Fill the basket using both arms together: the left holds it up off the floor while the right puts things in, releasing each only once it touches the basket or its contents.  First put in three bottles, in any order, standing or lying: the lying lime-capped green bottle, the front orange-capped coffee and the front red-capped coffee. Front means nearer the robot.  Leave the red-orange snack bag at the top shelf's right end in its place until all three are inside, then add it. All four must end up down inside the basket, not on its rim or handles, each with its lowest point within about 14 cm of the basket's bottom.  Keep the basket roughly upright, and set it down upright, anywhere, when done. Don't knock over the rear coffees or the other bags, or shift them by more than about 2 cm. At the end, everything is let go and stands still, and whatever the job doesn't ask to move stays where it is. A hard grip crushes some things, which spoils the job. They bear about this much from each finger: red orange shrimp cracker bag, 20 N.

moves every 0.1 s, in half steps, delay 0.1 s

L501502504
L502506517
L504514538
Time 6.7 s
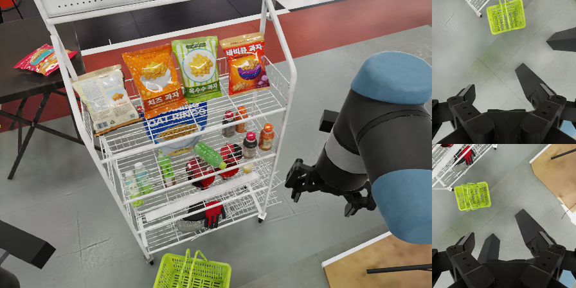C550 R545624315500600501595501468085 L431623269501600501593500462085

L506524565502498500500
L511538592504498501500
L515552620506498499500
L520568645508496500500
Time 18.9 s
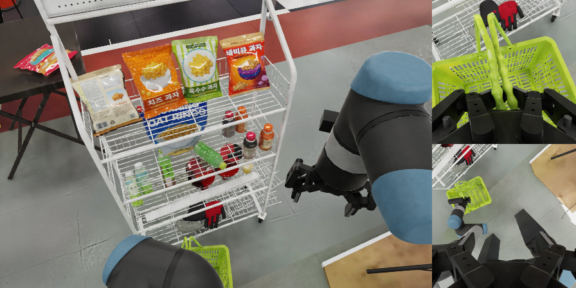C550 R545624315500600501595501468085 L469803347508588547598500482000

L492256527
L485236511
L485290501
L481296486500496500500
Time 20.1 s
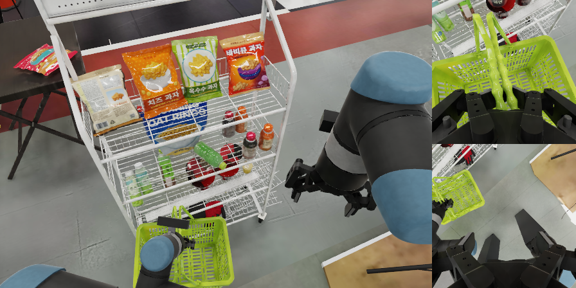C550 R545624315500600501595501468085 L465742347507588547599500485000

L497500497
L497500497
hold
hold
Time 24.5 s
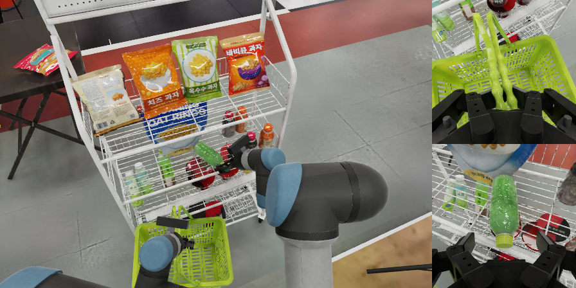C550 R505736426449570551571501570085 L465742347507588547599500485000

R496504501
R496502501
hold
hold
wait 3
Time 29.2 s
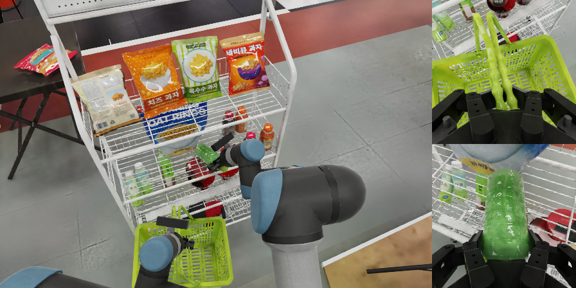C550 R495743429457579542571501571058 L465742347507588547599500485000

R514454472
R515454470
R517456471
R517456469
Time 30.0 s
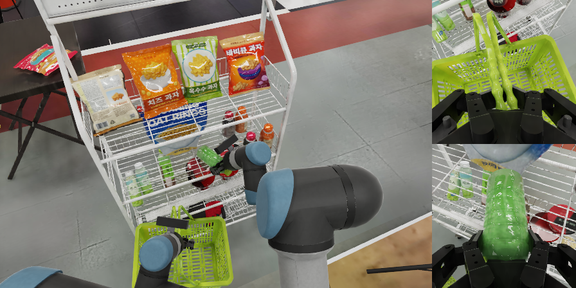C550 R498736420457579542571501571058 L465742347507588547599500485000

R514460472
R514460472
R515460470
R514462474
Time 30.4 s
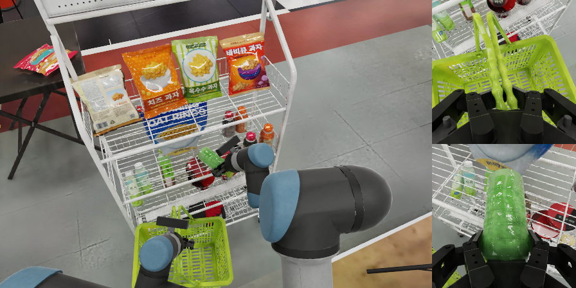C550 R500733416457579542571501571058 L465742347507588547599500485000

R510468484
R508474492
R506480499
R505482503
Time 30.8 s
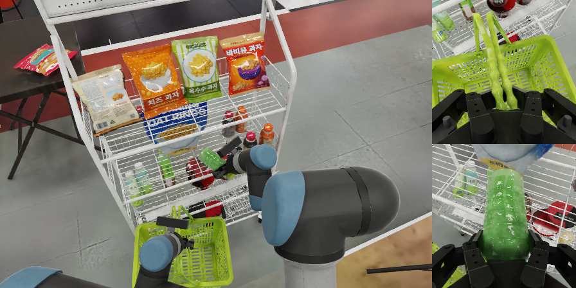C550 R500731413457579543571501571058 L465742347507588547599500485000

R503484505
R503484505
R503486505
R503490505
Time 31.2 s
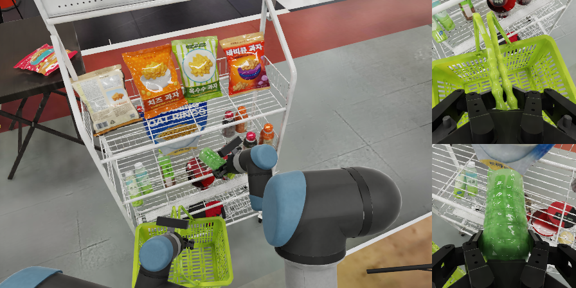C550 R501730413456579543571501571058 L465742347507588547599500485000

R501494504
hold
hold
hold
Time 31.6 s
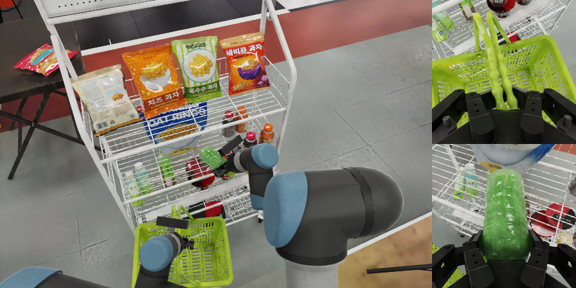C550 R501728413456579544571500571058 L465742347507588547599500485000

hold
R497518477498494500490
R490558412492480500490
R482602320487462505490
R474634226481446510490
R477612258483452511490
R473602220484448515490
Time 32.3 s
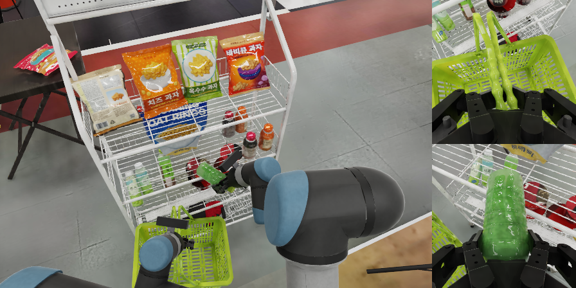C550 R499739396450580534561504579058 L465742347507588547599500485000

R482566291489462512490
R480554281491462514490
R484538312493468513490
R488524358494478511490
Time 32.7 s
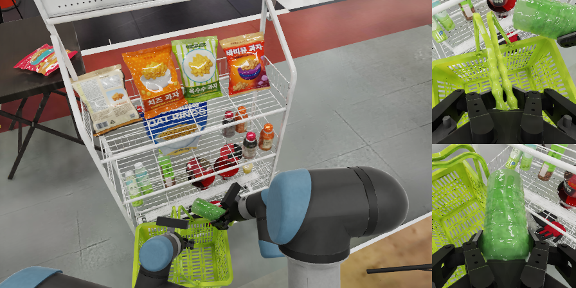C550 R497749368441578520545512589058 L465742347507588547599500485000

R492514406496486507490
R495506446497492503490
R498504473
R499502485
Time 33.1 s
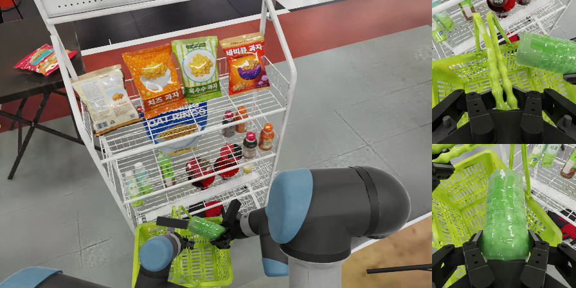C550 R495751355437576514538515592058 L465742347507588547599500485000

R500502492
R499502494
R499500496
hold
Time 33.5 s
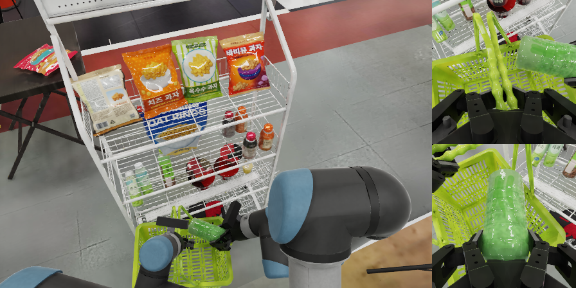C550 R495751353437576513537515592058 L465742347507588547599500485000

hold
R489518506502494498490
R456564515510480494490
R412628520519458488490
R366698516529438482490
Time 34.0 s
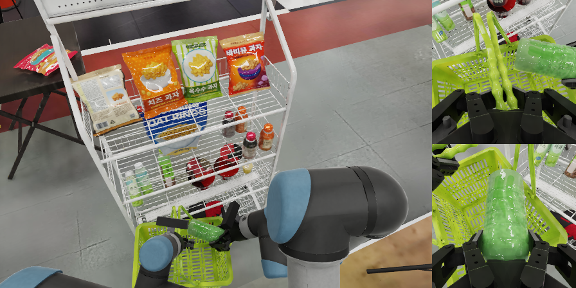C550 R494753354437577512534514593058 L465742347507588547599500485000

R381674511524446483490
R364706495529438482490
R366710477528438484490
R382688470526444485490
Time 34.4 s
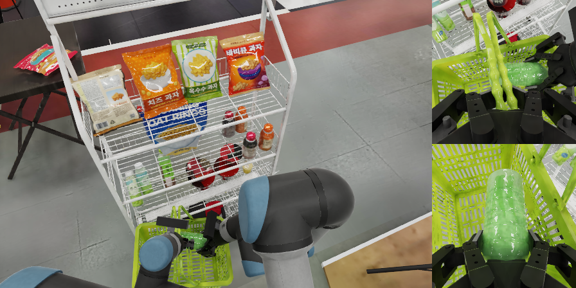C550 R479775355440580506512502599058 L465742347507588547599500485000

R414642473519460490490
R445592480511474494490
R472552490507486497490
R485526495504494499490
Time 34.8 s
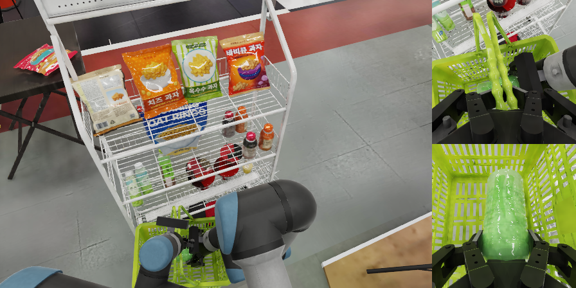C550 R468793352444583501493494600058 L465742347507588547599500485000

R492514498
R496508499
R498506500
hold
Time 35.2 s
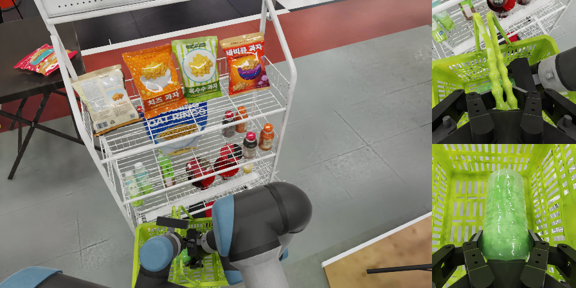C550 R466795352444583502491492599058 L465742347507588547599500485000

hold
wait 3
R494502501500500492490
R485504501501500486490
R484506501503500484490
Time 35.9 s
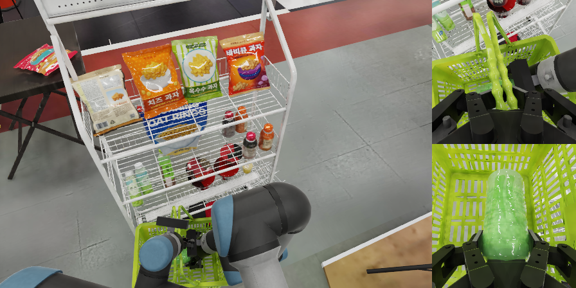C550 R466796351445583502491492599058 L465742347507588547599500485000

R479508502504498482490
R479508504503498484490
R481508504503498484490
R481508504503500486490
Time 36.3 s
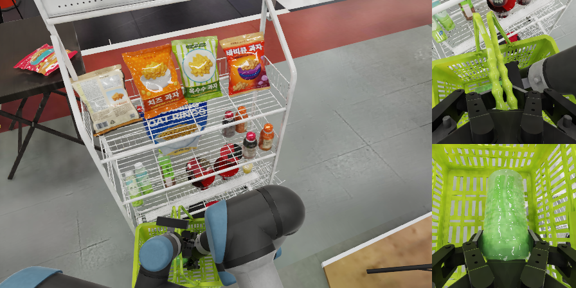C550 R464797351451587502490492599058 L465742347507588547599500485000

R485508505505500489490
R487508503504500491490
R489510504504500493490
R491512502501500494490
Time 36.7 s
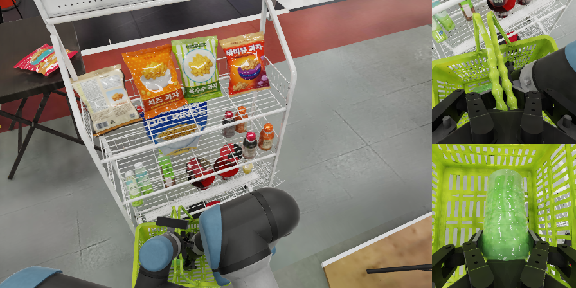C550 R462798352455589504490491599058 L465742347507588547599500485000

R494512501
R496510499
R498510500
R498510498
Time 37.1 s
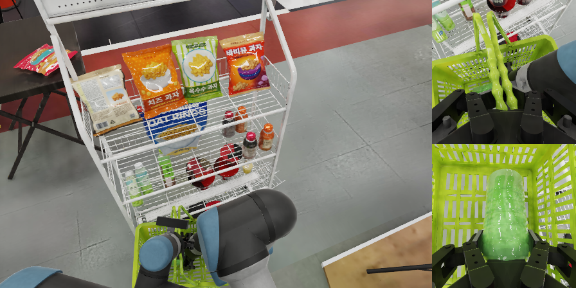C550 R461800352457590504490490599058 L465742347507588547599500485000

R500512498
R501512496
R501512496
R501512496
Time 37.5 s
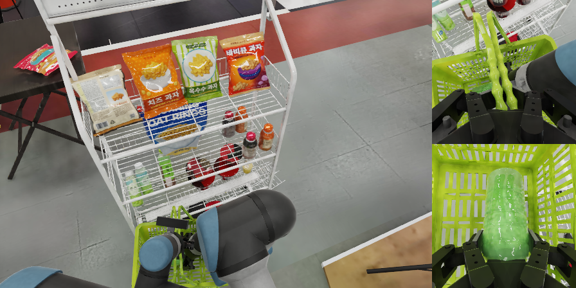C550 R461800352457590504490490599058 L465742347507588547599500485000

R501514496
R501512496
R501514496
R501512496
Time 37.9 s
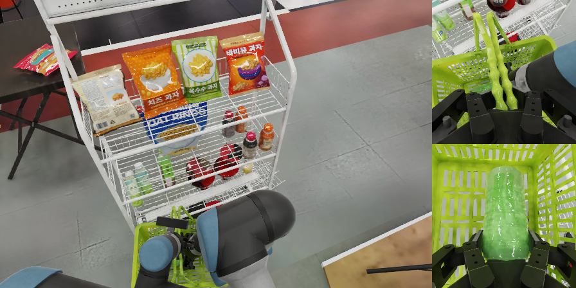C550 R461801352457590504490490599058 L465742347507588547599500485000

R501512496
R501512496
R501512496
R501510496500500498517
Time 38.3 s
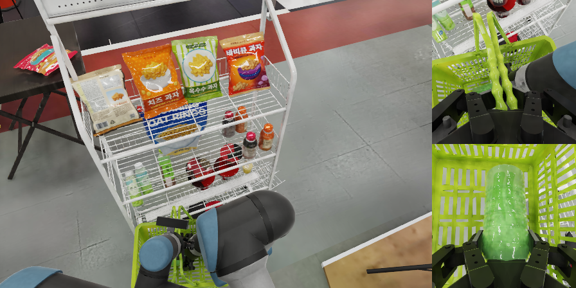C550 R461802352457590504490490599058 L465742347507588547599500485000

R501508496500500498517
R501506496500500498517
R501506496498500498517
R501506496498500498516
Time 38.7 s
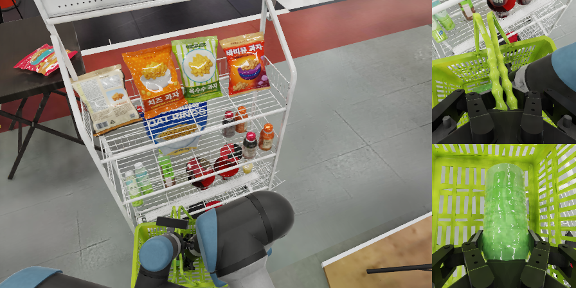C550 R461803352457590505490490599067 L465742347507588547599500485000

R500504498
hold
hold
hold
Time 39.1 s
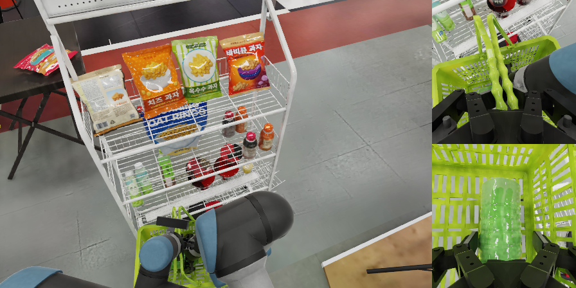C550 R461804352458591504490491599075 L465742347507588547599500485000

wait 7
R506490499501502504500
R525464497500512510500
R551428493500524518500
R581382487500538529500
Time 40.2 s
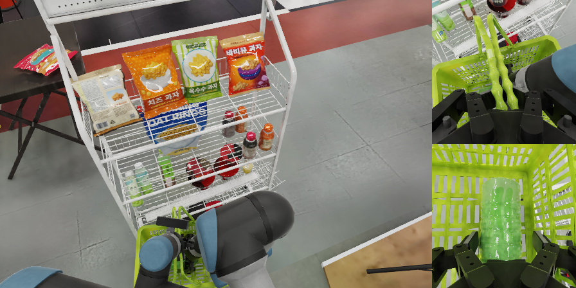C550 R462802351457590505491491599075 L465742347507588547599500485000

R604340475498548538500
R619306462498556545500
R622288449500556549500
R616286439500554547500
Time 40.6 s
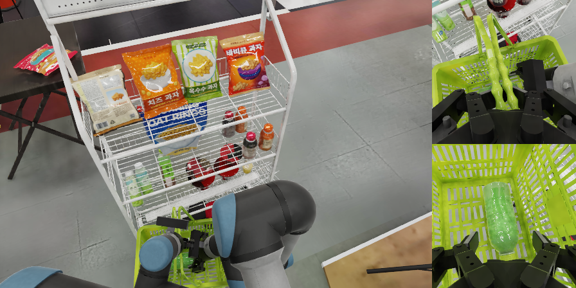C550 R473786349446583513511491599075 L465742347507588547599500485000

R598304437499546541500
R573344446499536533500
R549394464500524520500
R529436478501514513500
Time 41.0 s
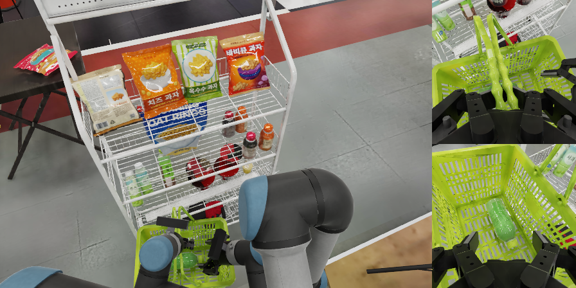C550 R485763342436573525531495595075 L465742347507588547599500485000

R515464489501508506500
R508482493
R505490497
R504494499
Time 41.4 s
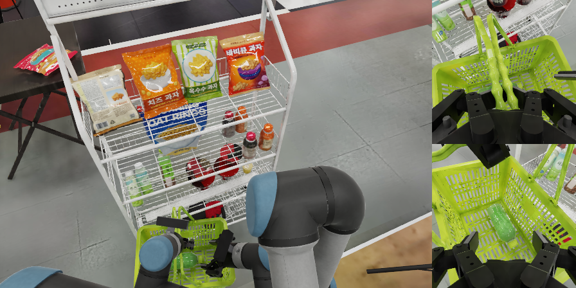C550 R487757340434570528535496593075 L465742347507588547599500485000

R502496500
hold
hold
R505502515500504498500
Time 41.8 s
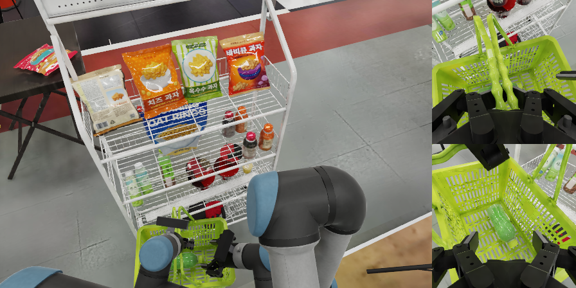C550 R488756340434570528536497593075 L465742347507588547599500485000

R515506554501514496500
R535506614501532494500
R558502687502552492500
R584488754504572493500
R574486717505562495500
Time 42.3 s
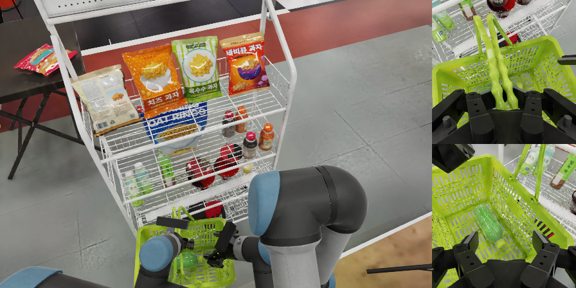C550 R491757351439571535546495588075 L465742347507588547599500485000

R594466754509574498500
R572470688506556499500
R596446728512570503500
R620416757514584509500
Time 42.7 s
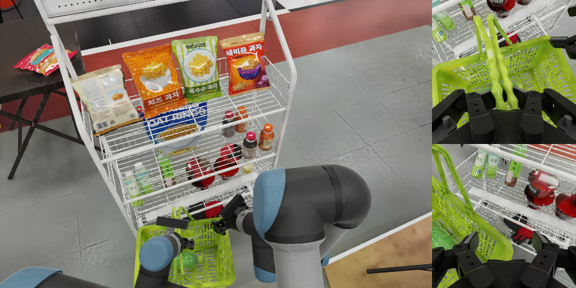C550 R501754379453571553569493572075 L465742347507588547599500485000

R601426712515570507500
R622398731517580514500
R591420667514558511500
R605400678519564514500
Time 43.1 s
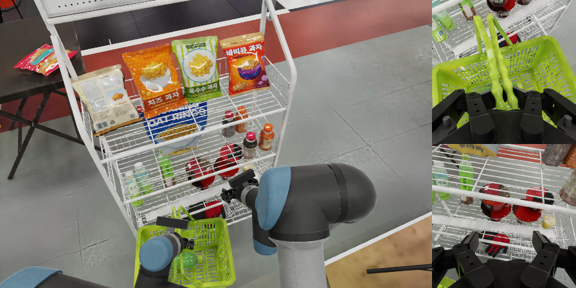C550 R514745406470566569588492546075 L465742347507588547599500485000

R611386676521566517500
R611382667522564519500
R593396637521554517500
R566424592516538512500
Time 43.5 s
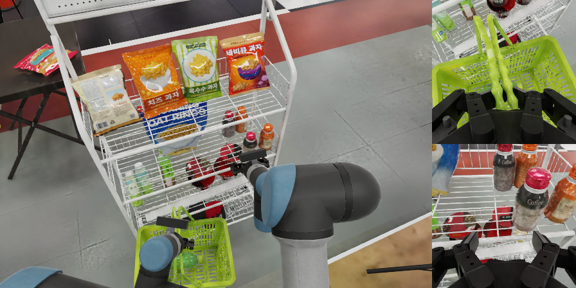C550 R527733427486559580598495521075 L465742347507588547599500485000

R539452556508522508500
R520474529505512503500
R509486516502506502500
R504494509
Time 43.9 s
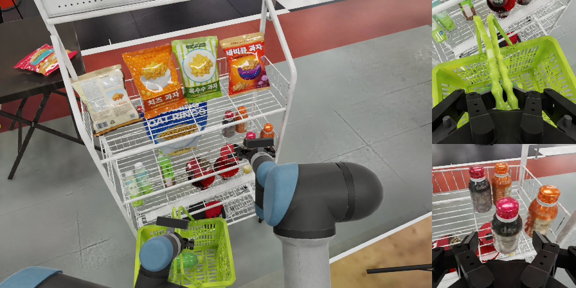C550 R533726435493555584600499509075 L465742347507588547599500485000

R501496506
R501498504
hold
hold
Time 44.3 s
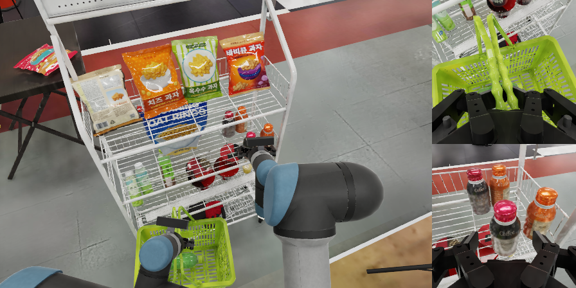C550 R533726436494554584600499508075 L465742347507588547599500485000

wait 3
R498510508
R497518516502504500500
R497528522
R496536528502506500500
R496538530502506502500
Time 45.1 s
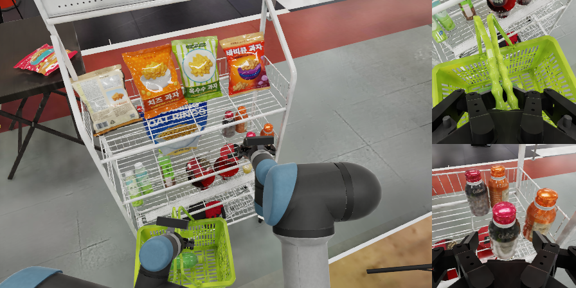C550 R534726438495554584600499506075 L465742347507588547599500485000

R493540531502506502500
R494538529
R493538531
R493540531
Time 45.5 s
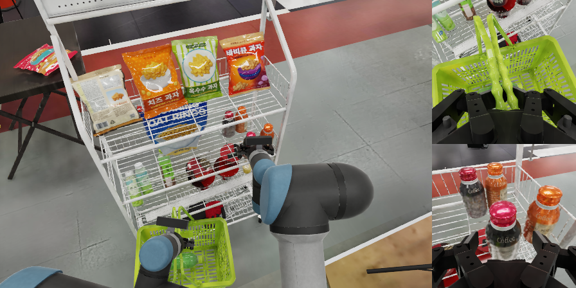C550 R534730442497553585600500504075 L465742347507588547599500485000

R493540533498502500500
R493540533
R493538531
R494536529
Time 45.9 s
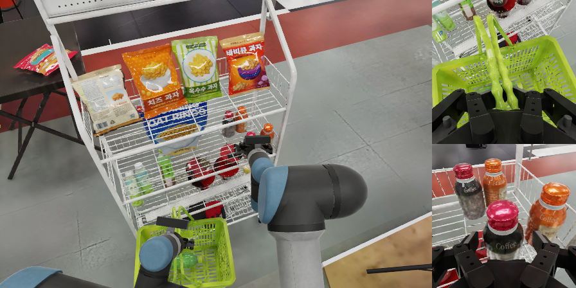C550 R533734446498553585600500503075 L465742347507588547599500485000

R493530521500500502460
R493524513500500502460
R494518507500500502460
R496514501
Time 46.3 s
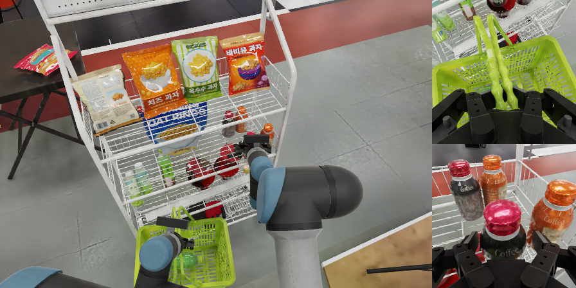C550 R533736449498553585600500503068 L465742347507588547599500485000

R494512499498500500460
R495512497498500500460
R495512497498500500460
R495512497498500500460
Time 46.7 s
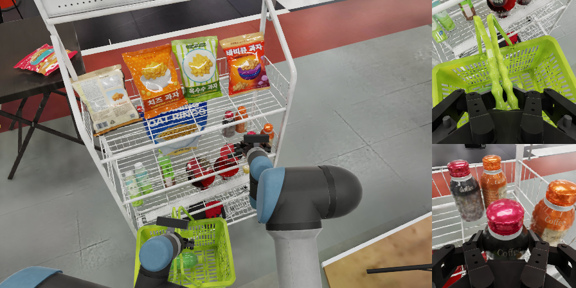C550 R533736450498553585600500502058 L465742347507588547599500485000

R497512497
R497512495
R497512495
R497512495
R498502489
R498492483
R497484475
R499474469
R499466467
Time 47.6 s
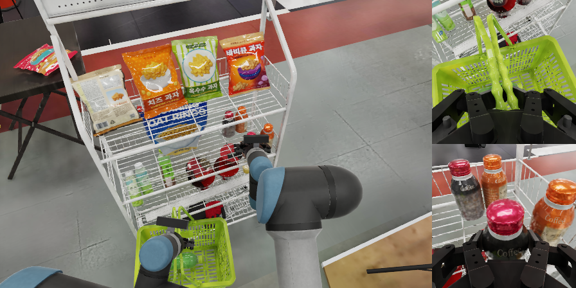C550 R533736449498553585600500502058 L465742347507588547599500485000

R499464469
R499460469
R499458469
R499456467
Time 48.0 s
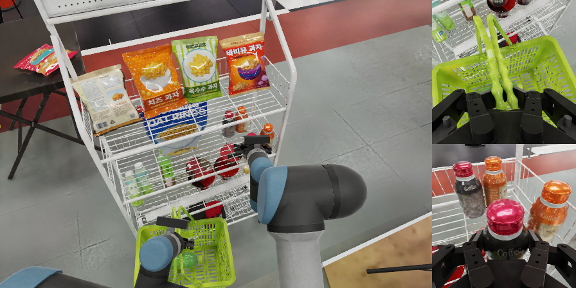C550 R533733445498554584600500502058 L465742347507588547599500485000

R499454467
R499454467
R499454465
R497454465
